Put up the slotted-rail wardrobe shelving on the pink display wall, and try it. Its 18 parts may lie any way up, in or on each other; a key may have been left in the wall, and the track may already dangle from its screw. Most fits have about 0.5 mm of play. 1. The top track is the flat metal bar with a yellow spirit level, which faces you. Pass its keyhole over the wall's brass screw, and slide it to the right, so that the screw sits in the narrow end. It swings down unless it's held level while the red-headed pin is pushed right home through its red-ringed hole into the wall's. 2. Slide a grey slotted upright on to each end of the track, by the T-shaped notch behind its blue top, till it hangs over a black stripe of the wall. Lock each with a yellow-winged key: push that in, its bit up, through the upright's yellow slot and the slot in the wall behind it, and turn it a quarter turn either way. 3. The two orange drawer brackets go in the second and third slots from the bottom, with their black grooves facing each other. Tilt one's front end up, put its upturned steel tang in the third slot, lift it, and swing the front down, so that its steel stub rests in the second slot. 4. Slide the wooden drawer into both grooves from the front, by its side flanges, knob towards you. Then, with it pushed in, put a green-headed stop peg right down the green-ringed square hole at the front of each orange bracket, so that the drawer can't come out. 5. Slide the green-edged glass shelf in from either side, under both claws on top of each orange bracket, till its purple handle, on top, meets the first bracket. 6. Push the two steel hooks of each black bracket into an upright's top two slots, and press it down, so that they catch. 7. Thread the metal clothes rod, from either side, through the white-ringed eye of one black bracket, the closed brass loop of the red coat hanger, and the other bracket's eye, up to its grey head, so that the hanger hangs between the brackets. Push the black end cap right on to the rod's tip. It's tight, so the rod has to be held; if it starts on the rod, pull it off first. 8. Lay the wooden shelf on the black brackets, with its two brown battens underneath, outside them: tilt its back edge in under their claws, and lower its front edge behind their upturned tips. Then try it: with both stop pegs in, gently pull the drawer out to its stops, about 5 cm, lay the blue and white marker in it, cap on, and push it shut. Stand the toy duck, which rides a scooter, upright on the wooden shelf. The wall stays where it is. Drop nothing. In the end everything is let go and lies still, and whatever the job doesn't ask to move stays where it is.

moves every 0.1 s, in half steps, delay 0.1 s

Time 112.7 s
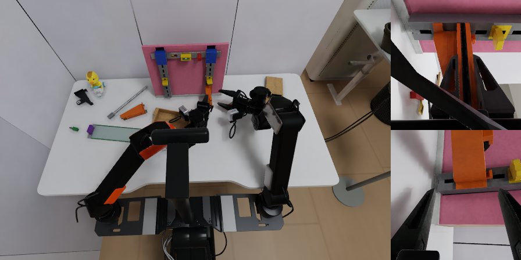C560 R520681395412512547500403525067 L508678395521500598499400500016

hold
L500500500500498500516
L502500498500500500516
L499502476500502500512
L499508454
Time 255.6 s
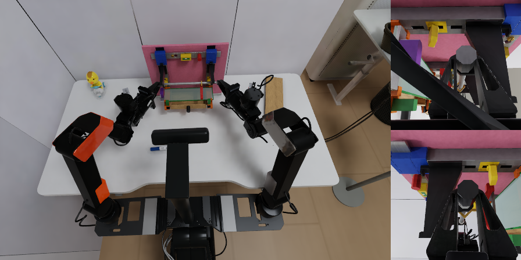C560 R519657396446501584500600499019 L458656393545500589500400500018

R490500499
R492502500
R492500498
R492500500
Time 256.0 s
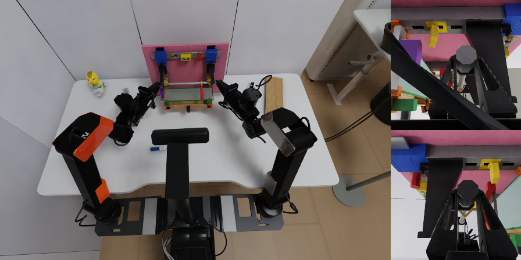C560 R518657395446500584500600499019 L458656393545500589500400500018

R490500499
R490502499
R494502500
R496500498
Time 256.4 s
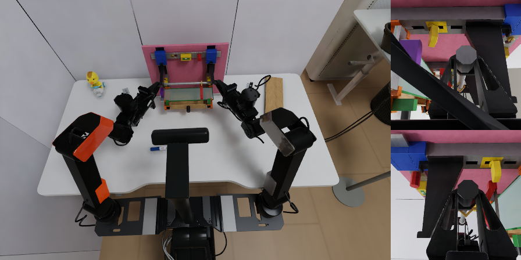C560 R517656395446500584500600499019 L458656393545500589500400500018

R496500498
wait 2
R492500500 L502500500
R488500499 L504500500
R484500497500496500490 L508500498
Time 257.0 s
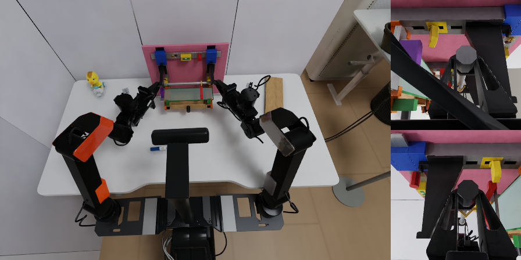C560 R516656396447500585500600499019 L458656393545500589500400500018

R484500495 L512500497500502500490
R488500493 L514500497
R487502491500494500490 L514502495500504500490
R485502491500492500490 L516502495
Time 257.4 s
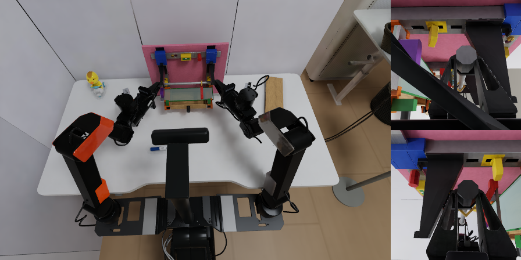C560 R515656396447500585500600499019 L458656393545500589500400500018

R485502491500492500490 L516502495500506500490
R485502491500492500490 L516502495500506500490
R485502491500492502490 L516502495500506500490
R492502494500494500490 L510502497
R500502498500496500490 L504500500500502500490
R502502500 L500502502
R506500502500500500490 L498502502500500500490
